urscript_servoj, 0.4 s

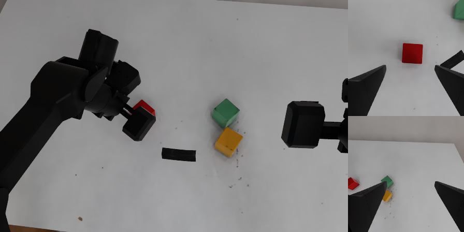R joints 0 74 82 -49 0 0, 361 -252 269, 75 -1 -66, -1 -100 0, 86. L joints -15 114 99 -54 9 21, 441 106 89, 29 -24 -92, -61 -79 1, 86. Camera 152 -9 660, 44 1 -90, 3 -100 0
servoj([-0.0056, 1.2861, 1.4318, -0.8604, -0.0001, 0.0081]) # right
rq_move(0) # right
servoj([-0.2576, 1.9920, 1.7219, -0.9413, 0.1618, 0.3720]) # left
rq_move(0) # left

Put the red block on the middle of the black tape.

servoj([-0.2662, 2.0275, 1.7357, -0.9403, 0.1739, 0.3951]) # left
